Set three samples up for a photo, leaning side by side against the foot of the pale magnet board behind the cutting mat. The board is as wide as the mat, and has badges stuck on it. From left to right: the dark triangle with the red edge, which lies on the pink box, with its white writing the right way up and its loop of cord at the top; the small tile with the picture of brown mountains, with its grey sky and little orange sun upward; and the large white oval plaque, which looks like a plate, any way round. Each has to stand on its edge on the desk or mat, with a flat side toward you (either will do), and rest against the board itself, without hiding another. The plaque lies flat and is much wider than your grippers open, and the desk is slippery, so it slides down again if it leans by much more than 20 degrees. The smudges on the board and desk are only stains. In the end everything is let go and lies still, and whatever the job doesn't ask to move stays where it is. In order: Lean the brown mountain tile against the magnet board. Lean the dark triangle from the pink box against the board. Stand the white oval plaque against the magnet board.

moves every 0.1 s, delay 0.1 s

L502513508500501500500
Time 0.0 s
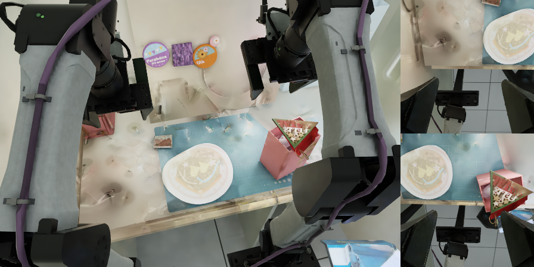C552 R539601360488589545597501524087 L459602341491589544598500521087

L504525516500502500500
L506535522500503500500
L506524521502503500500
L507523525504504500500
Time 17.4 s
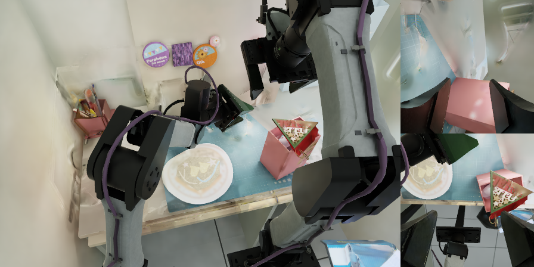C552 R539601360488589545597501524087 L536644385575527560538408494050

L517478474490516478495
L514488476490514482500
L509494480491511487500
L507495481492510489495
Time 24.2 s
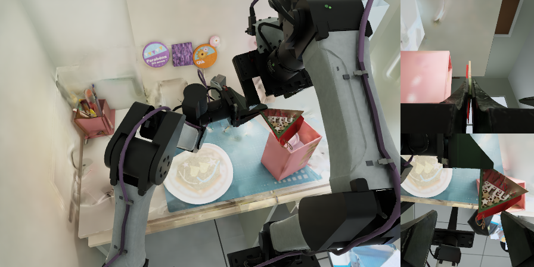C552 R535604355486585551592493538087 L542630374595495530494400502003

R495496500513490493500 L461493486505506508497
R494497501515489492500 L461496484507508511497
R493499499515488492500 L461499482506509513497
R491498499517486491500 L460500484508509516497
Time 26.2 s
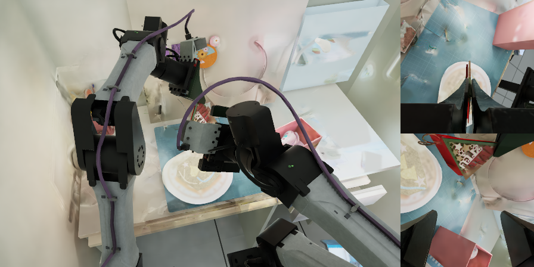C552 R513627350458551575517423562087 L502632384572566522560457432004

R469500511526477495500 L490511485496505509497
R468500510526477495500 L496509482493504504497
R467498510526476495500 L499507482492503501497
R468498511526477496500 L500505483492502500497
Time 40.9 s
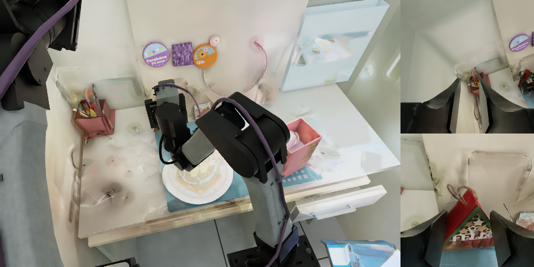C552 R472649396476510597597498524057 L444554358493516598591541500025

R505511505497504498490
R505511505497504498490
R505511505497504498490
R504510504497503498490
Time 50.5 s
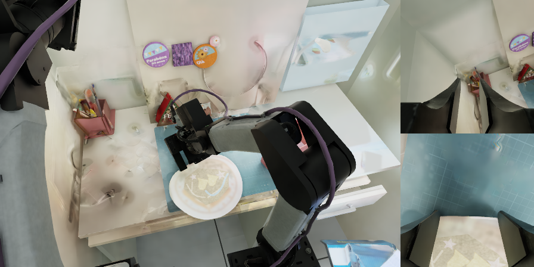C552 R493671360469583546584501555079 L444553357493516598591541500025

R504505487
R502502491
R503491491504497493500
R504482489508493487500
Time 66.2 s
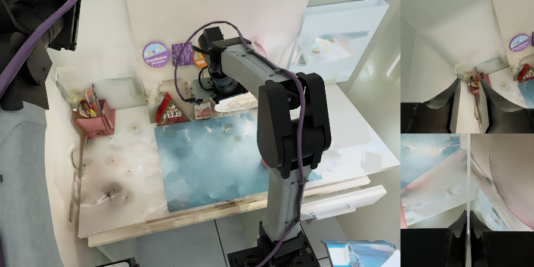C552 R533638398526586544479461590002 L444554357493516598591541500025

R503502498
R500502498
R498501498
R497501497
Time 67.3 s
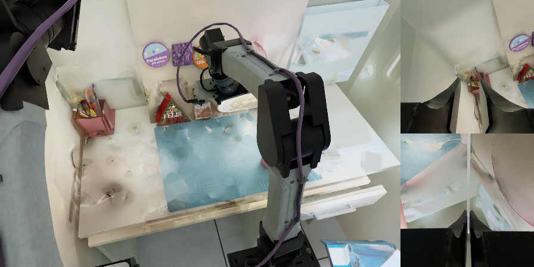C552 R534638398529585543479461590002 L444554357493516598591541500025

R498500504499500501509
R498499506499500501518
R498496511501500500509
R500492519500498505507
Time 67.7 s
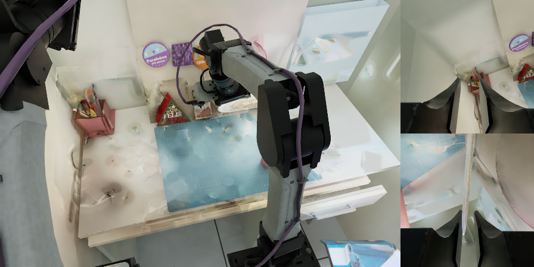C552 R534640397528587540479465591021 L444554357493516598591541500025

R502486527500496510500
R504481533500495514500
R505481534499493515500
R502484531497491515500
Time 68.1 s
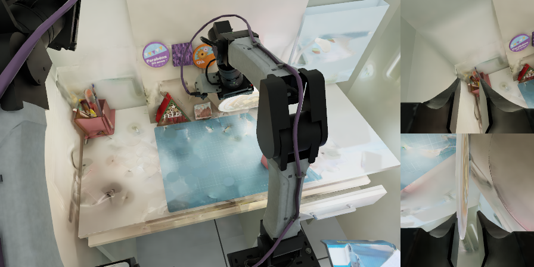C552 R536637403517590539482464591021 L444554357493516598591541500025

R500487529495490515500
R500488527495490516500
R500489525495490515500
R498492517496491511500
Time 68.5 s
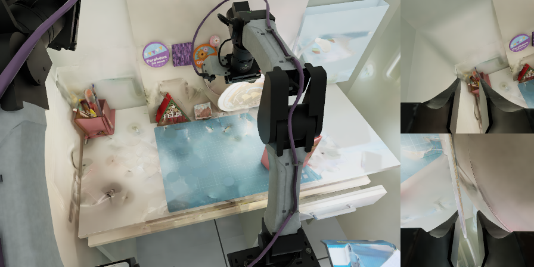C552 R538634412501593536482465592021 L444554357493516598591541500025

R496495514499493507500
R494497512501495504500
R495495515504496503500
R497493516505497502500
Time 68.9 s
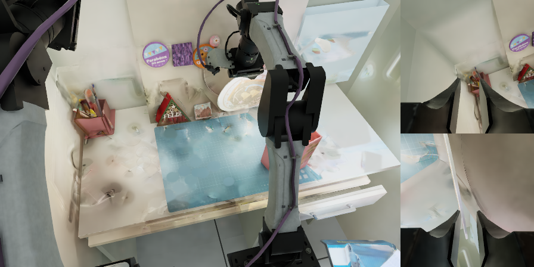C552 R538635414494594532480467592021 L444554357493516598591541500025

R498492517506498502500
R499492520506498501500
R500492522507499501500
R501492523508499501500
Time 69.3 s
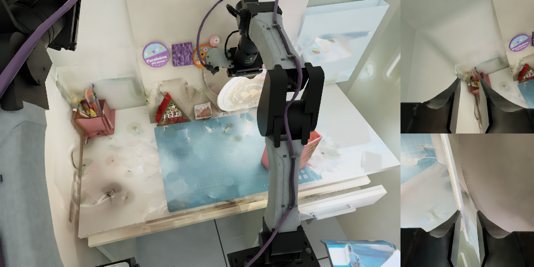C552 R537635416493594533480466592021 L444554357493516598591541500025

R501492520507499501500
R501490520508499501500
R501490520508499501500
R501490519508499501500
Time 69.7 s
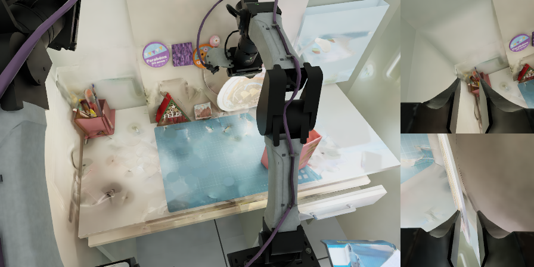C552 R537635416492594533480466592021 L444554357493516598591541500025

R501490519507499501500
R501490518507499501500
R501491516507499501500
R501495509504499500500
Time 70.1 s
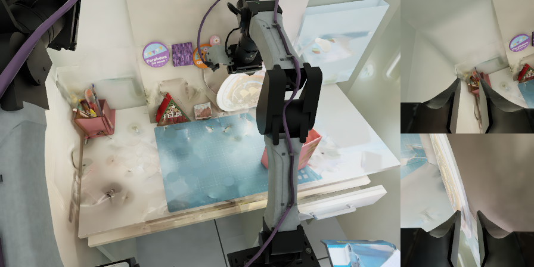C552 R538634419491593537480462590021 L444554357493516598591541500025

R500496505
R499498502
hold
hold
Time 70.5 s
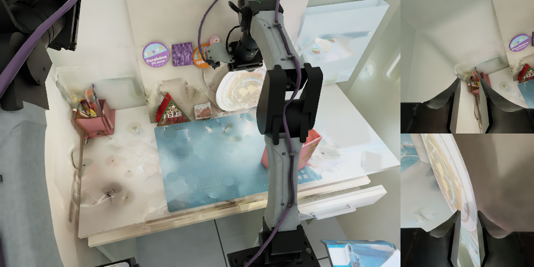C552 R538633421491592539479460589021 L444554357493516598591541500025

hold
R499497500501500500500
R499493501503500501500
R499489501505500501500
R499485501506500502500
R500483499506500502500
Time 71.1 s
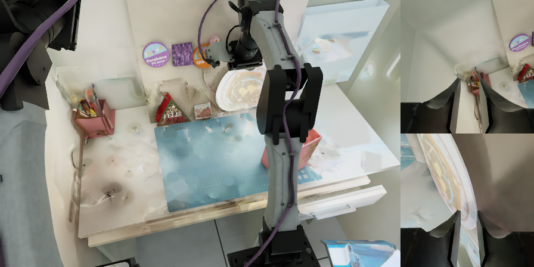C552 R537633422491591541479458588021 L444554357493516598591541500025

R500478497507500502500
R501474496508501502500
R500469497510501502500
R501465494511501502500
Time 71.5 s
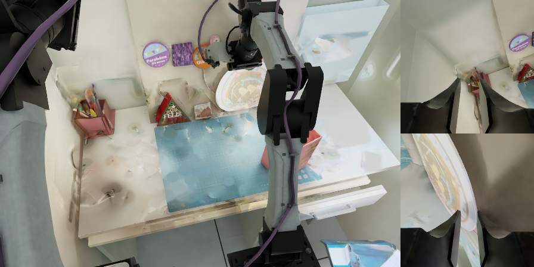C552 R537632423490589544479455587021 L444554357493516598591541500025

R502462492511501502500
R503462488511501502500
R503462487511501503500
R506465474510501503508
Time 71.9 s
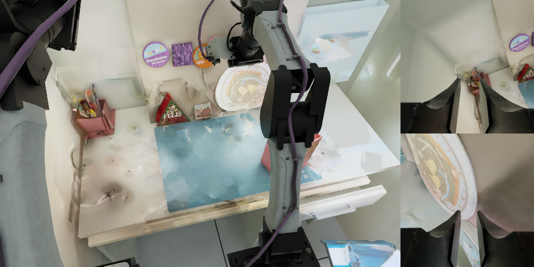C552 R537626421489586550480449584021 L444554357493516598591541500025

R508465464509501502508
R507469468507501502505
R507466468508500502508
R507470465508500502508
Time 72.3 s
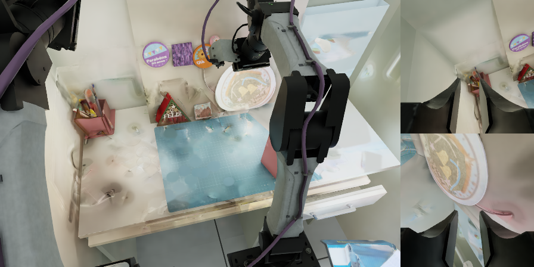C552 R539620413488583554481445581031 L444554357493516598591541500025

R507480466505500501505
R507476463506500501508
R507473462507500501507
R507479465505500501505
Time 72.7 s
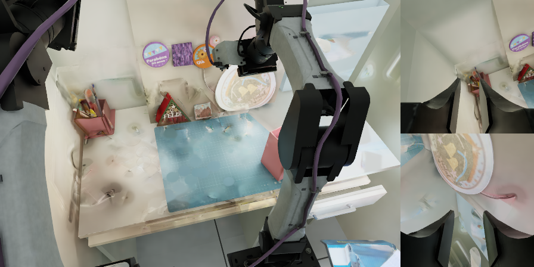C552 R541617402487582555482443580043 L444554357493516598591541500025

R507477464505500501508
R506481464504500501508
R506486462503500500505
R504489470
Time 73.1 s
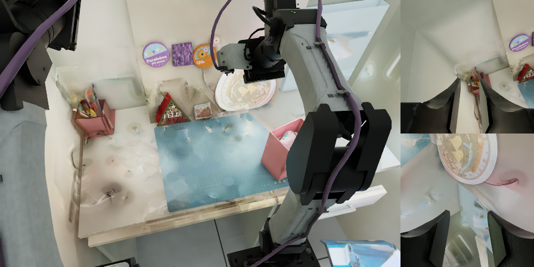C552 R543611394487580559482440578051 L444554357493516598591541500025

R504490472501500500508
R504494474500500501508
R505497472499500501505
R504496472
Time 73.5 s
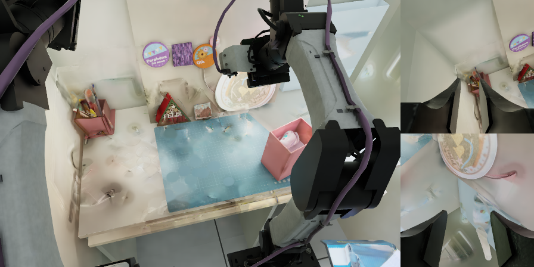C552 R544609390487578561483438576059 L444554357493516598591541500025

R503495474
R502496475
R502498476
R502498476
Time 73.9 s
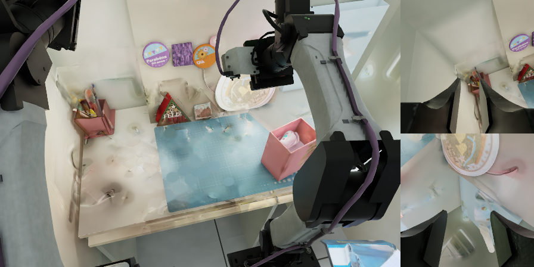C552 R545607387486578561483437576059 L444554357493516598591541500025

R502498477499500500500
R502499479
R501500481
R501500484
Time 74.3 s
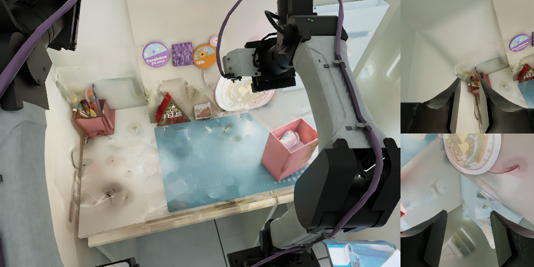C552 R545606385486578562482437576059 L444554357493516598591541500025

R501501485
R501501485
R501501485
R501499487
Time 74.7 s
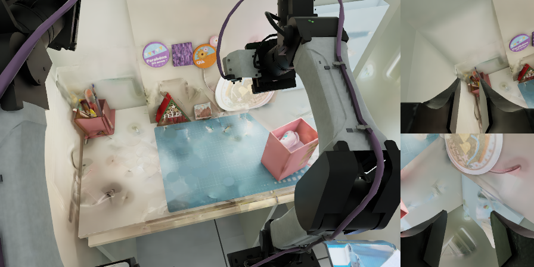C552 R545607383486578561482438576059 L444554357493516598591541500025

R500499492
R500501497
R500503499
R500503500
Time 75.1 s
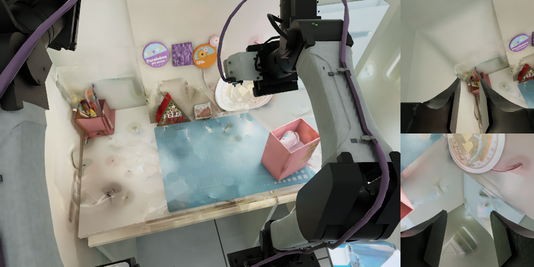C552 R545606381486578561483438576059 L444554357493516598591541500025

hold
hold
hold
hold
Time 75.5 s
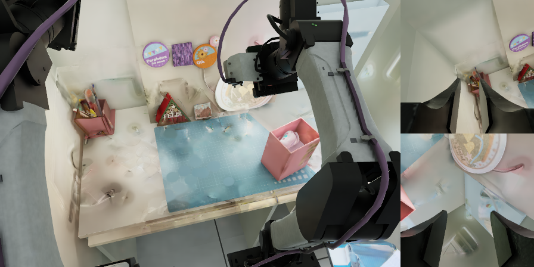C552 R545607381486578561483438576059 L444554357493516598591541500025

hold
hold
hold
hold
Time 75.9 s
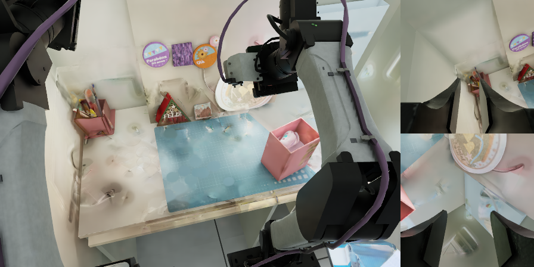C552 R545607381486578561483438576059 L444554357493516598591541500025

hold
hold
hold
hold
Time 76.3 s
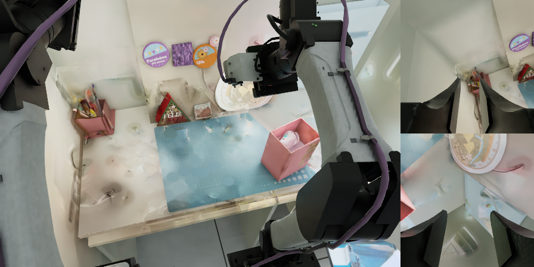C552 R545607381486578561483438576059 L444554357493516598591541500025

hold
hold
hold
hold
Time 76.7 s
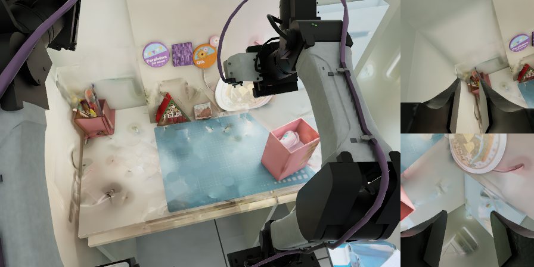C552 R545607381486578561483438576059 L444554357493516598591541500025

done
